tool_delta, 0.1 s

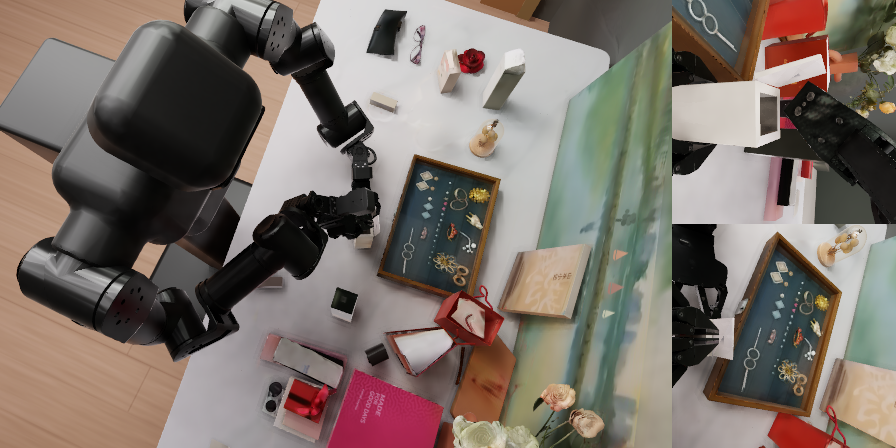R 72 1037 282, 66 75 5, 6 1 -100, 2. L 70 1140 281, 5 24 -97, -100 2 -5, 43. Camera 1198, 0 96 26, 100 0 0

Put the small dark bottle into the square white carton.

R489505475502497500498 L500500500500500500457
